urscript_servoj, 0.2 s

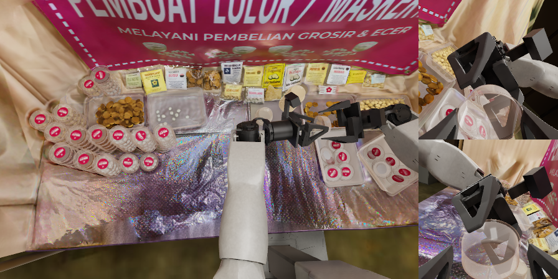R joints -10 -14 24 70 -14 30 77, 485 34 168, -11 99 0, 96 11 25, 74. L joints 1 17 -14 -78 30 28 72, 483 53 169, 12 -99 0, -71 -8 70, 59. Torso joints -168. Base. Camera 272 394 775, 28 -4 -96, -3 -100 3
servoj([-0.1766, -0.2455, 0.4252, 1.2260, -0.2413, 0.5204, 1.3499]) # right
rq_move(46) # right
servoj([0.0107, 0.3031, -0.2426, -1.3668, 0.5271, 0.4893, 1.2593]) # left
rq_move(89) # left
set_torso([-0.168])
set_base([0.000, 0.000, 0.0000])

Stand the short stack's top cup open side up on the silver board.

servoj([-0.1766, -0.2490, 0.4237, 1.2268, -0.2523, 0.5216, 1.3594]) # right
rq_move(44) # right
servoj([0.0107, 0.3032, -0.2424, -1.3668, 0.5271, 0.4892, 1.2635]) # left
rq_move(93) # left
set_base([0.000, 0.000, 0.0001])
